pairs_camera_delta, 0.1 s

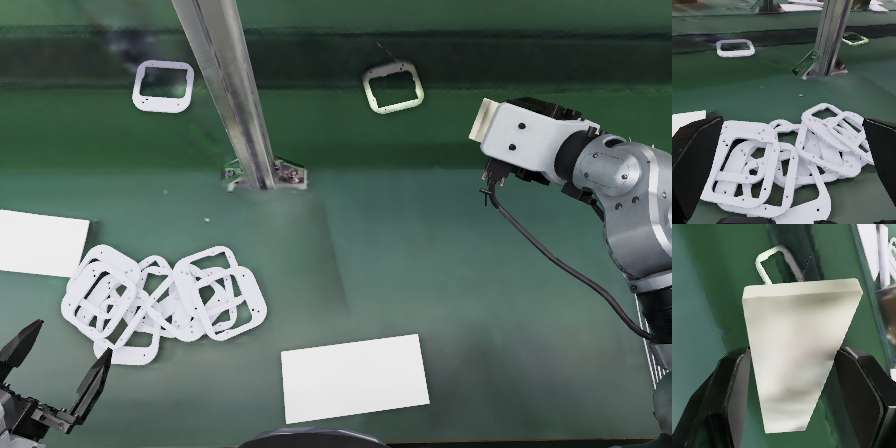R 186 -109 558, -39 -41 82, 33 -90 -29, 44. L -289 130 539, 36 -81 47, 93 34 -13, 82. Camera 700, 3 -26 -97

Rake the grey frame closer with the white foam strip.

R: position x=-41 y=-37 z=-6 rotation rx=+5.9 ry=-17.3 rz=+8.6 grip=-44 | L: position x=+0 y=+0 z=+0
